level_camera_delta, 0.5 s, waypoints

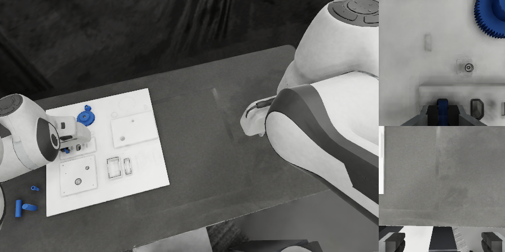R 198 474 228, 2 100 -3, 96 -1 29, 77. L -416 759 281, 1 100 -1, 97 -1 26, 8. Camera 790, -1 90 43, 100 1 0

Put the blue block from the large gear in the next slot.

R500500500500500500501 L500500499500500501514
